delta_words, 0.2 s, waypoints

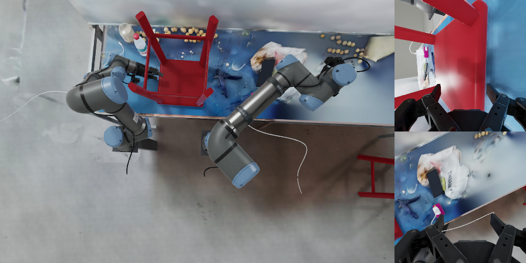R 516 1121 342, 9 98 18, 88 0 -47, 88. L -271 1479 511, 81 56 -16, -56 83 5, 87. Camera 1540, -2 99 11, 100 2 0

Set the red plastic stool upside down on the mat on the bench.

R right 0 close 1 L left 13 up 9 away 2 tipaway 0 close 1
